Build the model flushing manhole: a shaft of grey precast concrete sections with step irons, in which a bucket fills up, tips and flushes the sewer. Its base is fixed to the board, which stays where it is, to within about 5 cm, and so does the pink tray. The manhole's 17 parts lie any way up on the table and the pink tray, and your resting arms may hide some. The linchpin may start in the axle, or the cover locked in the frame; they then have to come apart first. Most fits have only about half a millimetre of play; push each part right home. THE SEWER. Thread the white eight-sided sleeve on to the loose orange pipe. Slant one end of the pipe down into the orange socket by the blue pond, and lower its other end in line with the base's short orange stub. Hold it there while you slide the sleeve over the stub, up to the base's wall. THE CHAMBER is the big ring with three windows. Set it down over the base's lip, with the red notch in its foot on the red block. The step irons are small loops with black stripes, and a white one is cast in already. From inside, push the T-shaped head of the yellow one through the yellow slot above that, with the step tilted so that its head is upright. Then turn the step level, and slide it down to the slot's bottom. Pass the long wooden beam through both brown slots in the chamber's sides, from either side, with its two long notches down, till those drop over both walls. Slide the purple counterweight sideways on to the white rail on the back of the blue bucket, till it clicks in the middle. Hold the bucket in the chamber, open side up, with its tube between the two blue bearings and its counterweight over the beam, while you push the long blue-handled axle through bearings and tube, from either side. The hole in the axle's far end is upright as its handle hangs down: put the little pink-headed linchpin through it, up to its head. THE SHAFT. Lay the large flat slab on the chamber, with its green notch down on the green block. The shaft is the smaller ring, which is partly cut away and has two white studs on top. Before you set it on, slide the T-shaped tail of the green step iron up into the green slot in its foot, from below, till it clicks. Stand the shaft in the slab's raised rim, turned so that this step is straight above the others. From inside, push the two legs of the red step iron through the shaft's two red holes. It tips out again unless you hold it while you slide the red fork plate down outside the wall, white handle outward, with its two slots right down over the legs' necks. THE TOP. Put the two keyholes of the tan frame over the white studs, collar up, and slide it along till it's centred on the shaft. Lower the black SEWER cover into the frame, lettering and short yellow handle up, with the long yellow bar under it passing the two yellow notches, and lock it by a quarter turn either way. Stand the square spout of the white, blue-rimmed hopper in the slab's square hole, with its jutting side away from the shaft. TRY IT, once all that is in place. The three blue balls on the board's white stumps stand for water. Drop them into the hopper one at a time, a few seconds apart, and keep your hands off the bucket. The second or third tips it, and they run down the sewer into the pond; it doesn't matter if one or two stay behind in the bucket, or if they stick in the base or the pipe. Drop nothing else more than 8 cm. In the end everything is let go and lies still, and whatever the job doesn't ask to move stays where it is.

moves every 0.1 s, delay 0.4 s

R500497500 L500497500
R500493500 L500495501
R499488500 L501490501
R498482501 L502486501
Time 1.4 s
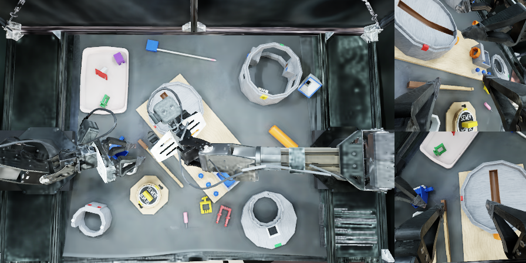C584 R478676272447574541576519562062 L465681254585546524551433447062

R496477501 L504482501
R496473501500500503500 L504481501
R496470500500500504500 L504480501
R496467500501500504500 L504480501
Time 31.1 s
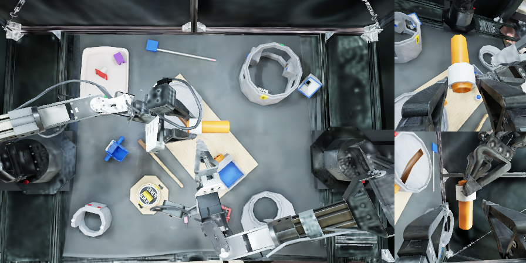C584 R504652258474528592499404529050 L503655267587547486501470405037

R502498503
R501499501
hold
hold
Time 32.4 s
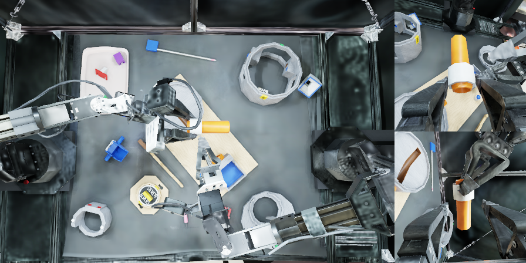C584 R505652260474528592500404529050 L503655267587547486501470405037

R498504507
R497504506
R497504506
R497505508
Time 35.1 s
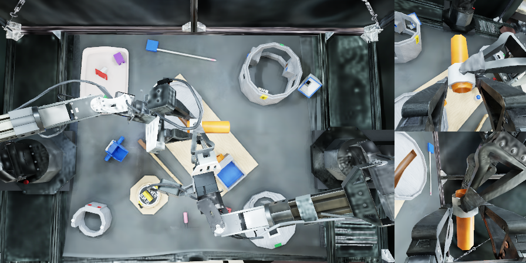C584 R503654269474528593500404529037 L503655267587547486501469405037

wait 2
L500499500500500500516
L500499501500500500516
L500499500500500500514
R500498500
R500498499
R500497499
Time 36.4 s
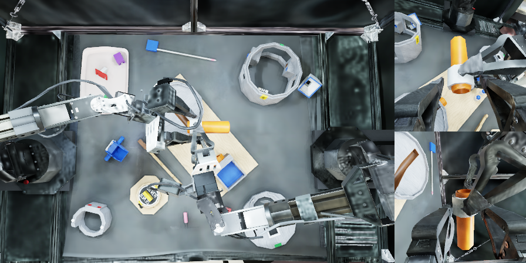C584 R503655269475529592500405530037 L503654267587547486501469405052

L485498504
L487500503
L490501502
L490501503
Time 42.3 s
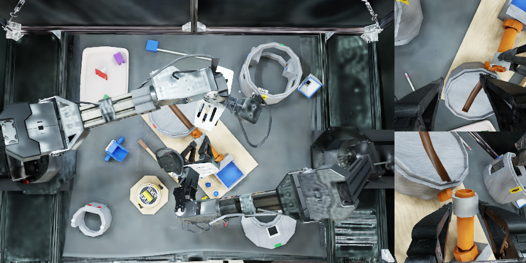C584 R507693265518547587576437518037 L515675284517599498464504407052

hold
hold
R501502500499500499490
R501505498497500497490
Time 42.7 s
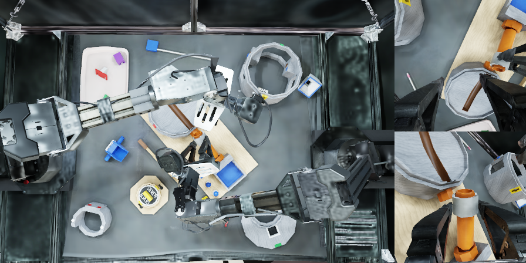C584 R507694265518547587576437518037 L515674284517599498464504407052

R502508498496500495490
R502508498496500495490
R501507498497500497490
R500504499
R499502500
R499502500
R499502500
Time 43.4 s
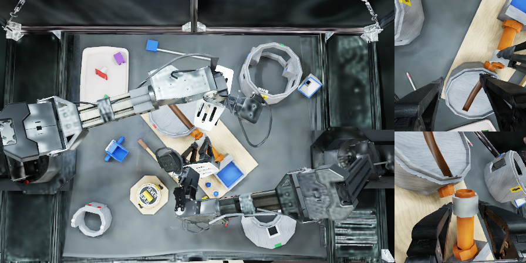C584 R508695264519549585573435521037 L515674284517599498464505407052

R499500501
hold
hold
hold
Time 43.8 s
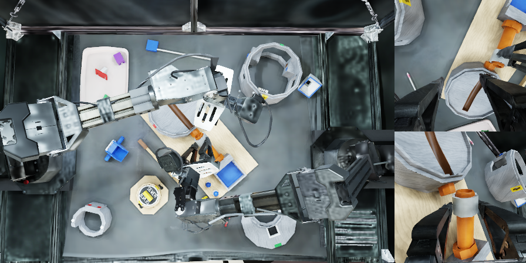C584 R508696264520549585572434521037 L515674284517599498464505407052

hold
hold
hold
R500501499499500499490
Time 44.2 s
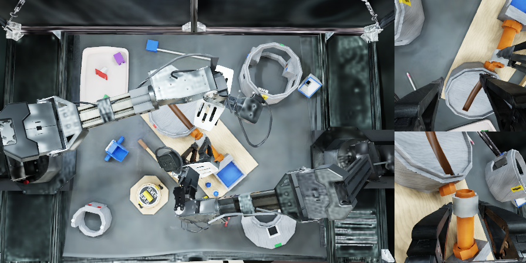C584 R508696264520550585572434521037 L515674284517599498464505407052

hold
R500502500499500499490
R501502500498500499490
R501503500498500498490
R501503499
R500503499498500498490
R500503499498500498490
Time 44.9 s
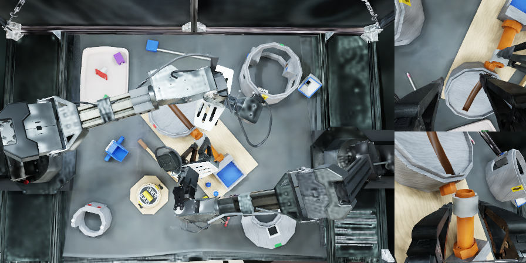C584 R508696264521551584571434522037 L515674284517599498464505407052

R500503499498500498490
R501502499498500498490
R501502499498500498490
R501503500498500498490
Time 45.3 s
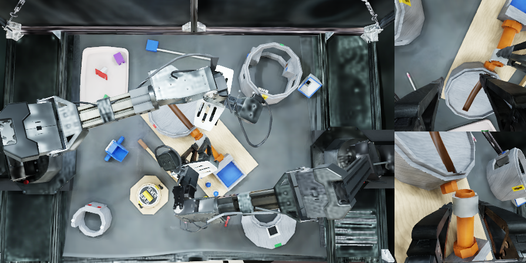C584 R508697263521552583570433524037 L515674284517599498464505407052

R501502500
hold
hold
hold
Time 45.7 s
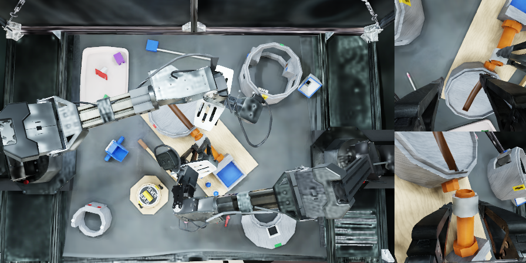C584 R508698263523553582569432525037 L515674284517599498464505407052

R499502500498500499490
R499503500497500498490
R499503500497500498490
R499504501497500497490
R499504500496501497490
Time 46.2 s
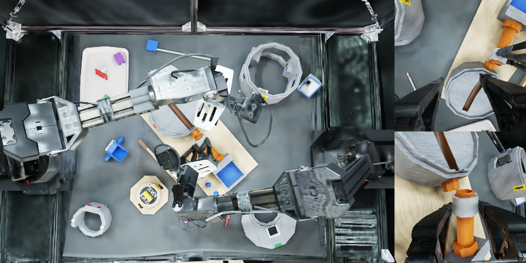C584 R508698263523554581568431527037 L515674284517599498464505407052

R500505501496501497490
R500504501496501497490
R500504501496501497490
R500504500496501497490
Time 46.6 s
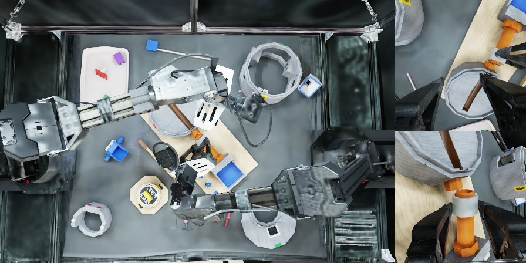C584 R508700263525557579565430529037 L515674284517599498464505407052

R500504500496500497490
R500504500496500496490
R500504500496500496490
R501504500496500496490
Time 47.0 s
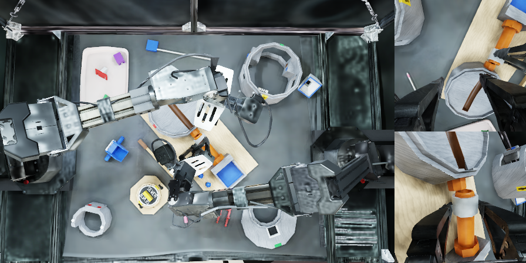C584 R508701263528559575563429532037 L515674284517599498464504407052

R500503500496501497490
R500504500496500497490
R500504499496500497490
R500502500497500498490
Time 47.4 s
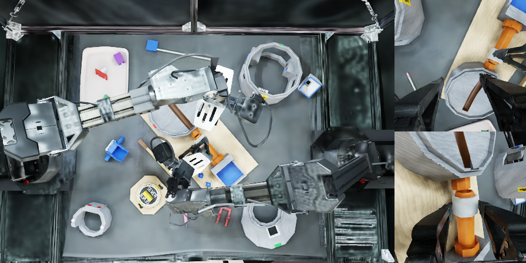C584 R508703263531562572559428536037 L515674284517599498464504407052

hold
hold
hold
hold
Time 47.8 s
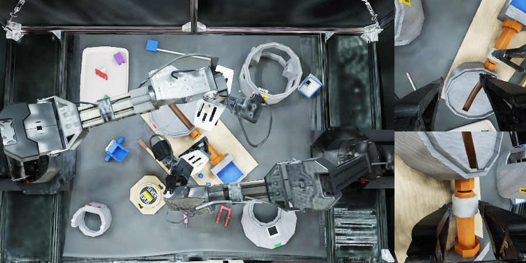C584 R508704263533564570557428539037 L515674284517599498464504407052

hold
R499500502
R497498504
R497499505
R497499504
R497499503
R498499502
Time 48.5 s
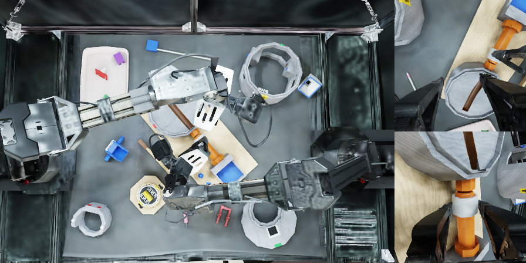C584 R507704264533564569557428540037 L515674284517599498464504407052

R498499502
R498499503
R499499502
R499499503
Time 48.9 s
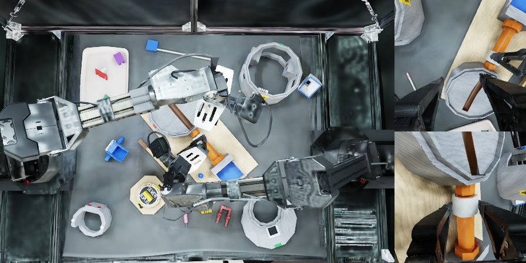C584 R507704265533564569557428540037 L515674284517599498464504407052

R498498503
R498499503
R497499504
R496499505
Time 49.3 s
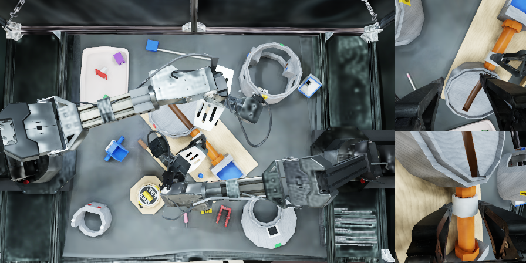C584 R506704265533564569557428540037 L515674284517599498464504407052

R495499505
R495498506
R496499505
R495499504
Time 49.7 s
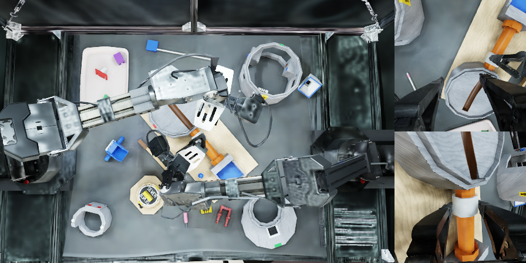C584 R506703266534564569556428540037 L515674284517599498464504407052

R497500503
R498499502
hold
hold
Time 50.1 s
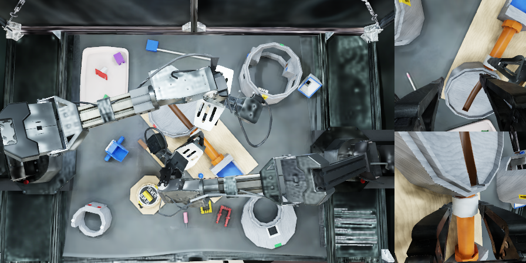C584 R504703268534564569557428540037 L515674284517599498464504407052

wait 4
R499499501500500500514
R499500501500500500512
R499499500500500500510
R501501499
R501501498
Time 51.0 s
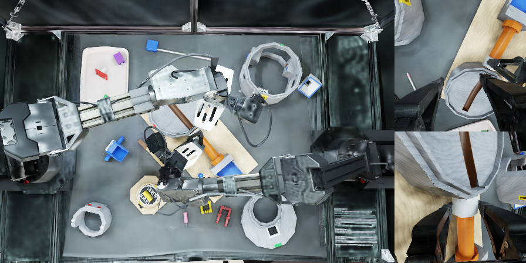C584 R504703268533564569557428540043 L515674284517599498464504407052

hold
hold
hold
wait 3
R498497496
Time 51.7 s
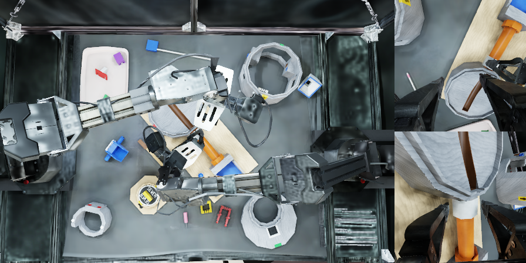C584 R504703268534564569557428540048 L515674284517599498464504407052

R497495492
R495488484
R494482477
R501488476
R508496480499500500500
R511501486
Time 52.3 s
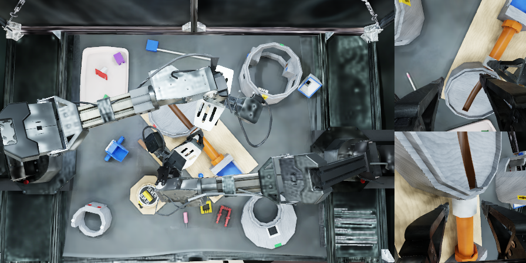C584 R503701267534564569557428539048 L515674284517599498464504407052

R511498490
R507495493
R505496498500501501491
R504497501500501501491
